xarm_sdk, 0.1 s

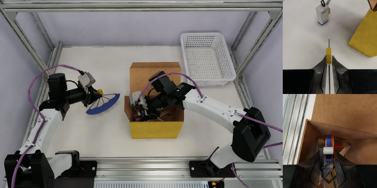R 188 7 171, -16 76 -63, 98 22 1, 24. L 290 194 192, 52 -77 -36, -82 -57 1, 8. Camera -167 1 954, 51 1 -86, 0 -100 -1
right.set_servo_cartesian([187.5, 7.4, 170.8, 179.4, -50.9, 102.9])
right.set_gripper_position(240)
left.set_servo_cartesian([289.7, 193.7, 192.1, 178.2, -68.8, -53.8])
left.set_gripper_position(80)

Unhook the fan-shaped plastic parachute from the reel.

right.set_servo_cartesian([187.9, 6.8, 165.7, 180.1, -49.9, 102.0])
right.set_gripper_position(0)
left.set_servo_cartesian([289.7, 193.8, 192.1, 178.2, -68.8, -53.9])
left.set_gripper_position(0)
